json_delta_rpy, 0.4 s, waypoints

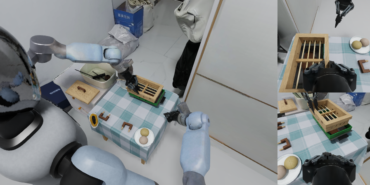R 525 -232 98, 29 63 -72, 91 -42 0, 1. L 568 -25 131, 2 -57 -82, -100 -5 0, 16. Camera -26 -387 1001, 53 33 -78, 52 -86 0

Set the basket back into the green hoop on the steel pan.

{"right": {"position": {"x": 0.0, "y": 0.0, "z": -0.1}, "rotation": {"roll": 0.0, "pitch": 0.0, "yaw": 0.1}, "grip": 0.02}, "left": {"position": {"x": 13.6, "y": -4.9, "z": 3.1}, "rotation": {"roll": -0.4, "pitch": -0.2, "yaw": 0.4}, "grip": 0.00}}
